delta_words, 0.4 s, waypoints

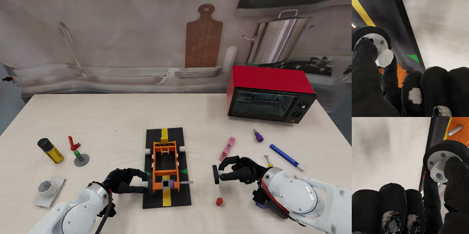R 144 604 300, -99 15 -5, -4 -56 -83, 17, tips 0 -140 191, 4 -168 185, -4 -127 90, 6 -125 86, 10 -127 69. L -122 641 278, 87 49 -9, -8 31 95, 17, tips -19 144 188, -17 165 179, -11 134 94, -1 132 79, 10 126 67. Camera 699, -1 73 68, 100 2 0

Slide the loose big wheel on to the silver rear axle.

R left 38 down 29 near 7 ccw 1 tipleft 7 close 17t500500500i500500500m500500500l500500500 L tipaway 0 close 17t499500500i500501500
